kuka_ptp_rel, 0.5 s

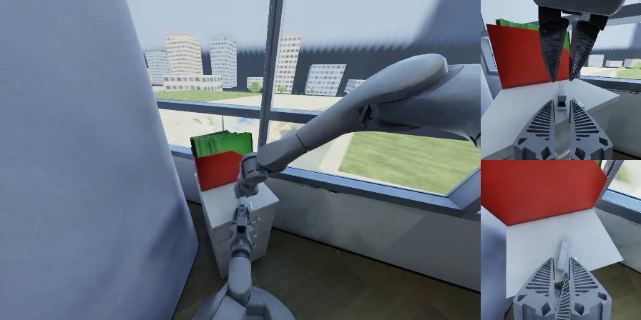R joints 61 -16 -134 -110 157 6 -46, 552 9 90, 46 8 -88, 18 -98 0, 36. L joints 76 -4 28 -96 10 -4 25, 516 12 26, 98 -4 -21, -4 -100 -1, 38. Base. Camera 51 25 637, 84 0 -54, 0 -100 1

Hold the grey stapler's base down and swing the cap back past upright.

R: GRIP(37.5)
L: PTP_REL {A1 -1.13, A2 -0.37, A3 -0.19, A4 0.90, A5 -0.21, A6 0.18, A7 -0.01}
L: GRIP(37.5)
